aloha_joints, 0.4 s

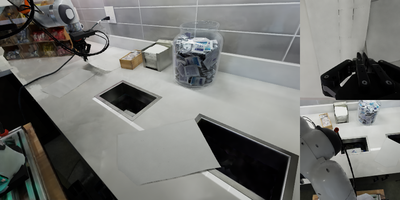R joints 25 34 15 -93 -11 127 -50, 547 420 70, 0 0 -100, -100 -6 0, 9. Camera 224 -575 404, 51 61 -61, 71 -70 -11
[0.438, 0.599, 0.259, -1.622, -0.199, 2.213, -0.867, 0.10]

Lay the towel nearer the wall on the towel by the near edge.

[0.438, 0.595, 0.260, -1.631, -0.200, 2.219, -0.868, 0.01]
